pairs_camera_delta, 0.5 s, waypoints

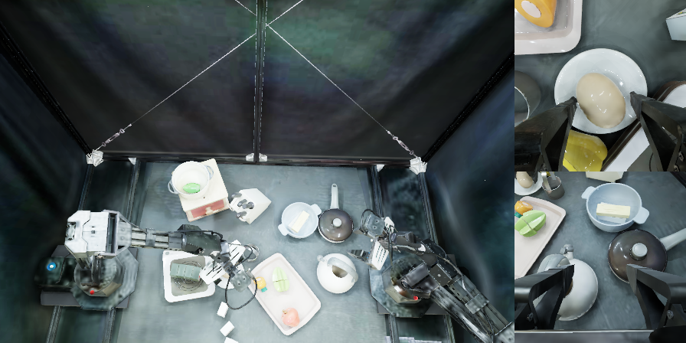R 288 211 1139, -67 6 74, 44 -77 46, 59. L -97 318 1204, 11 56 82, -72 62 -33, 55. Camera 1247, 2 -44 -90

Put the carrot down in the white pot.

R: position x=+0 y=+1 z=+1 rotation rx=+0.2 ry=-0.4 rz=+0.2 | L: position x=+43 y=-9 z=-48 rotation rx=+3.6 ry=-3.9 rz=-1.7 grip=-1
